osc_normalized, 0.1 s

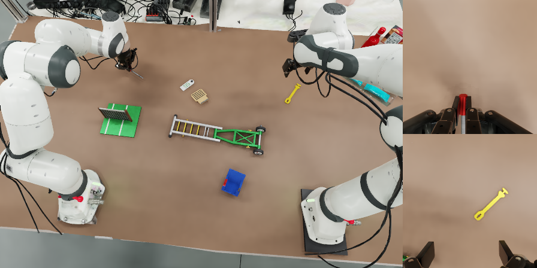R 526 -370 232, 0 -1 -100, 26 -97 1, 88. L 636 438 43, 3 5 -100, 86 -52 0, 12. Camera -186 -4 1162, 39 2 -92, 8 -100 1

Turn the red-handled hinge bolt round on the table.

[0.000, 0.000, 0.000, 0.000, 0.000, 0.000, -1.00, 0.000, 0.002, -0.022, 0.000, 0.000, 0.000, 1.00]
